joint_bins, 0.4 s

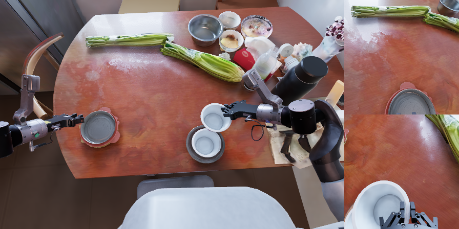R joints -7 48 3 -120 41 59 30, 396 -197 136, 46 57 -68, 63 -75 -20, 10. L joints -7 99 33 -108 -97 26 -12, 409 346 136, 51 -40 -76, -33 -91 25, 21. Camera 117 26 822, 37 -3 -93, -9 -100 0

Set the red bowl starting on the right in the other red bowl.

116 140 128 117 144 121 118 0 128 128 128 128 128 128 128 78
